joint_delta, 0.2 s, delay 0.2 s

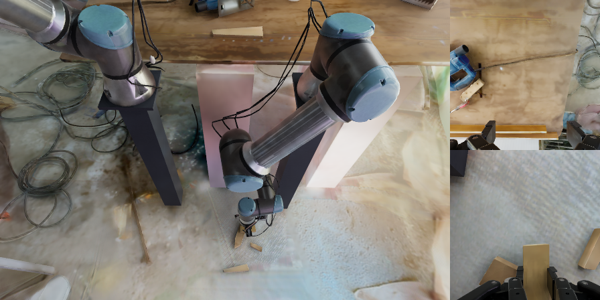R joints 190 51 60 -196 -90 4, -164 -118 -809, 1 -9 -100, -99 -11 0, 31. L joints 72 -126 112 -102 -82 -16, 375 350 406, 45 0 -89, 0 100 0, 88. Camera -616 -16 607, 55 2 -84, 3 -100 0

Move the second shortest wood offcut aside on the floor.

R501481534484500501469
